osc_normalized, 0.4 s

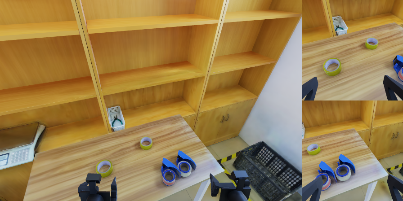R 450 -232 359, 94 4 -34, 3 -100 -3, 89. L 438 254 350, 92 0 -38, -1 -100 -1, 89. Base. Head 0 38. Camera 154 61 976, 79 0 -61, 0 -100 0

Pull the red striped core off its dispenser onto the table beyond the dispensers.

[0.000, 0.000, 0.000, 0.000, 0.000, 0.000, -0.98, 0.000, 0.000, 0.000, 0.000, 0.000, 0.000, -0.98, 0.074, -0.105, 0.034, 0.000, 0.000]
